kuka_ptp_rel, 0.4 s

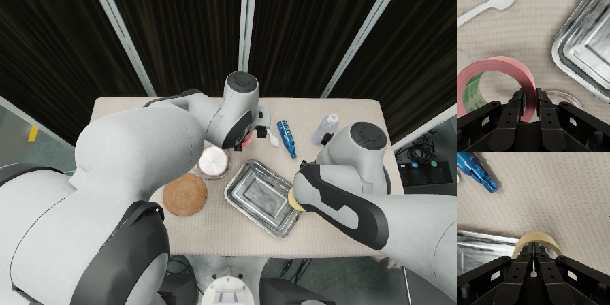R joints 9 -4 -8 -154 -1 151 -17, 418 -243 115, 2 0 -100, -44 -90 -1, 2. L joints -14 25 -10 -116 7 141 15, 548 -1 92, 1 -1 -100, -100 -2 -1, 15. Camera 187 15 865, 38 2 -92, 5 -100 0

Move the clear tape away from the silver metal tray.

R: PTP_REL {A1 3.53, A2 -0.28, A3 2.13, A4 -1.92, A5 0.17, A6 0.71, A7 4.29}
R: GRIP(31.5)
L: PTP_REL {A1 0.16, A2 0.10, A3 -0.16, A4 0.08, A5 0.16, A6 0.00, A7 -0.09}
L: GRIP(0.1)
